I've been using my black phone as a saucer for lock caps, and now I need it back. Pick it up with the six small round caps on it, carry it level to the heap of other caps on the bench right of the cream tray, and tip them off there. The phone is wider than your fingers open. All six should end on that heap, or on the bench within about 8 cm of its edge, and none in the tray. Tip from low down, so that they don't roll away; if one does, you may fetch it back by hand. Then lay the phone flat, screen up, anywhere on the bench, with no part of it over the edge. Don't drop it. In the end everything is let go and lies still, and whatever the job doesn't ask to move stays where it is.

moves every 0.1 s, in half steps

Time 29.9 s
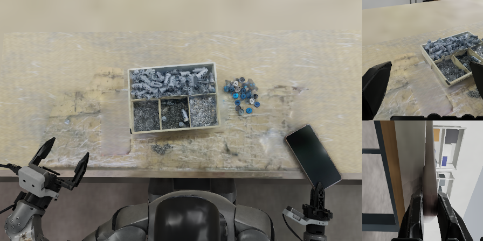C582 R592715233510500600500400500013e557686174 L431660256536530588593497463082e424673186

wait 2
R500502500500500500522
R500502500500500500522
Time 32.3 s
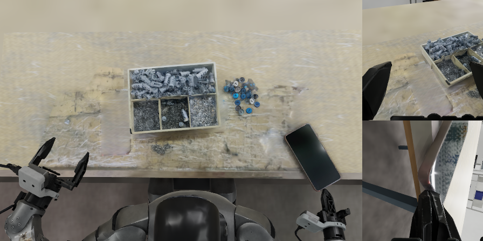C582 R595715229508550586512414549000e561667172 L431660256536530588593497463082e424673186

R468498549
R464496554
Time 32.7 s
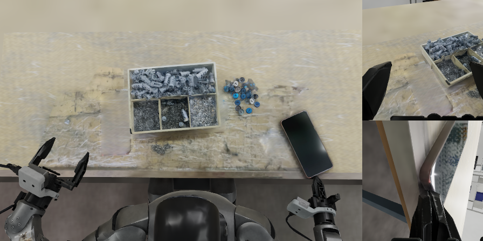C582 R589714238508550586513414549000e560667171 L431660256536530588593497463082e424673186

R474498535
R487492519
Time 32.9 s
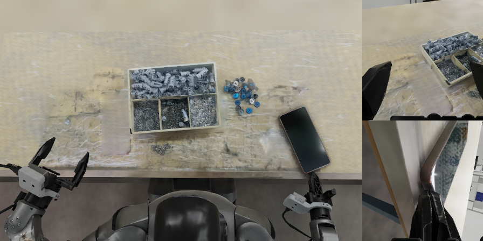C582 R587714240508550586513414549000e560667171 L431660256536530588593497463082e424673186

R494484506
R504462490500500500514
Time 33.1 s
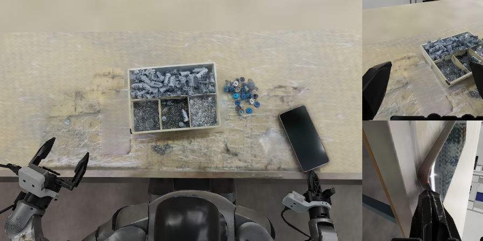C582 R587713240508550586513414549001e559666170 L431660256536530588593497463082e424673186

R509444480500500498509
R509424478502498498533
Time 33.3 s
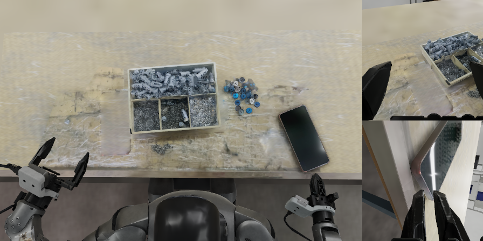C582 R587708238508552585513415550015e558661170 L431660256536530588593497463082e424673186

R505414484504498500527
R505408486504500500540
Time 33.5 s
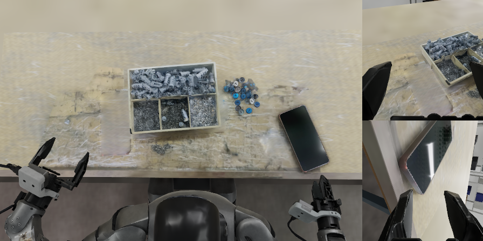C582 R587702236507552585513415551040e556656170 L431660256536530588593497463082e424673186

R505408488504500500536
R506426492504500498536
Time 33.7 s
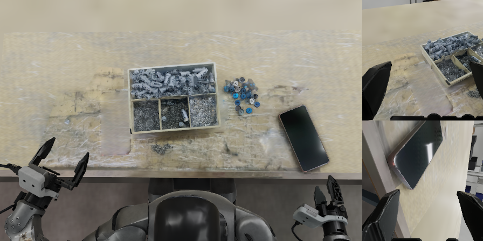C582 R587695235507552585513415551067e555651170 L431660256536530588593497463082e424673186

R506444494504502498520
R506468496504502498509
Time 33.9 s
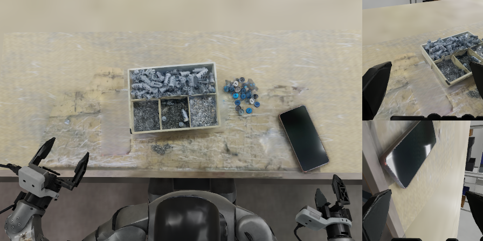C582 R586691235506551586513414550080e554648171 L431660256536530588593497463082e424673186

R508482498
R508492496
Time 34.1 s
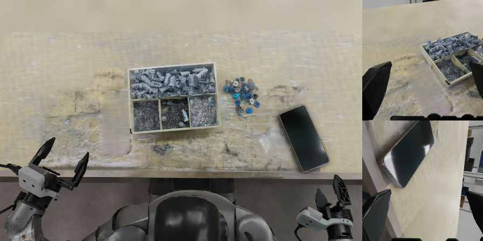C582 R586690235506551586513414550081e554648171 L431660256536530588593497463082e424673186

R510494496
R508494496
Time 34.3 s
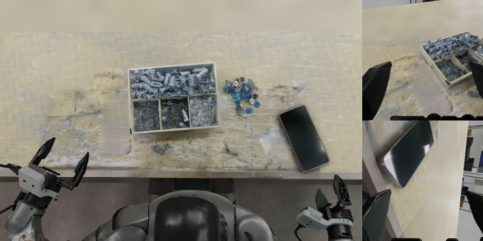C582 R587690235506550586513414550081e554648171 L431660256536530588593497463082e424673186

R508496496
R506496498
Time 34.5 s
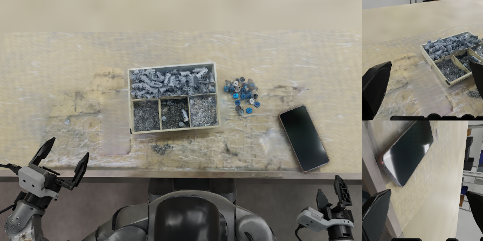C582 R587689234506550586513414549081e554648171 L431660256536530588593497463082e424673186

R506498498
R504498500
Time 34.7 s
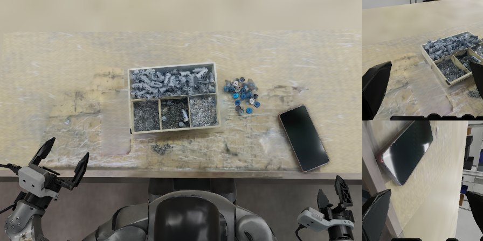C582 R587689234507550586513414549081e553648171 L431660256536530588593497463082e424673186

hold
hold
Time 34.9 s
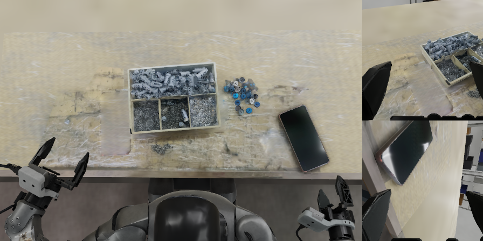C582 R588689234507550586513414549081e553648171 L431660256536530588593497463082e424673186

hold
hold
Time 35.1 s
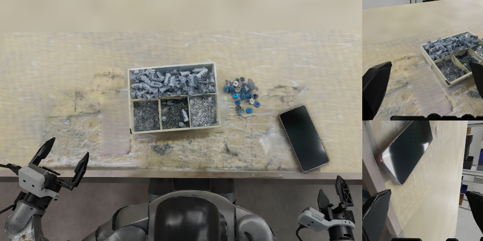C582 R588689234507550586513414549081e553648171 L431660256536530588593497463082e424673186

hold
hold
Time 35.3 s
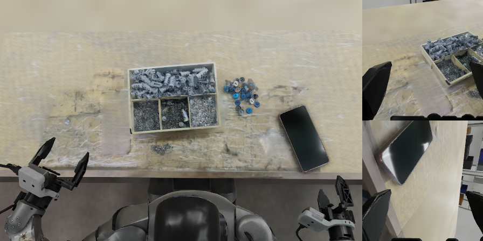C582 R588689234507550586513414549081e553648171 L431660256536530588593497463082e424673186

hold
hold
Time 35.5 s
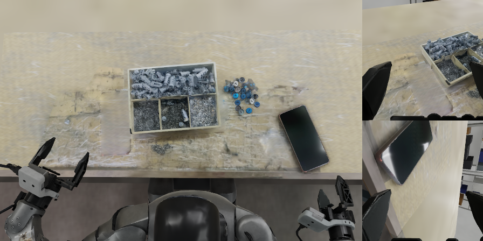C582 R588689234507550586513414549081e553648171 L431660256536530588593497463082e424673186

hold
hold
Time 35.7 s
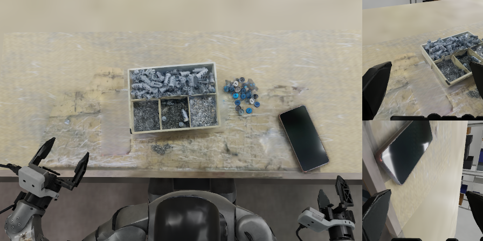C582 R588689234507550586513414549081e553648171 L431660256536530588593497463082e424673186

hold
hold
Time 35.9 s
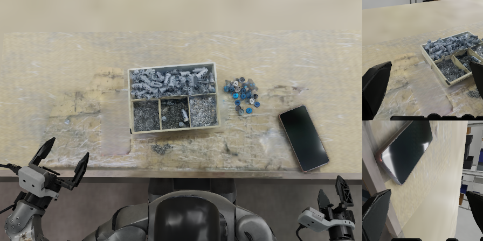C582 R588689234507550586513414549081e553648171 L431660256536530588593497463082e424673186

done
